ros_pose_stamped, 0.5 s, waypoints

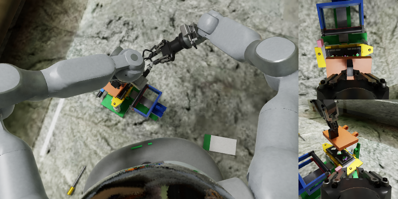R 527 -86 217, -8 80 -60, 99 10 0, 23. L 463 50 236, 19 17 -97, -67 74 0, 14. Camera 115 -5 1261, 24 -5 -97, -20 -98 0
right_pose: {position: {x: 0.5270, y: -0.0860, z: 0.2167}, orientation: {x: -0.599, y: -0.663, z: -0.303, w: 0.332}}
right_gripper: {position: 0.0231}
left_pose: {position: {x: 0.4625, y: 0.0501, z: 0.2361}, orientation: {x: -0.356, y: 0.925, z: 0.048, w: 0.120}}
left_gripper: {position: 0.0140}

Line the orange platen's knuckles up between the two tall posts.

right_pose: {position: {x: 0.5273, y: -0.0867, z: 0.2164}, orientation: {x: -0.599, y: -0.662, z: -0.303, w: 0.333}}
right_gripper: {position: 0.0235}
left_pose: {position: {x: 0.4590, y: 0.0308, z: 0.2134}, orientation: {x: -0.375, y: 0.918, z: 0.051, w: 0.122}}
left_gripper: {position: 0.0000}
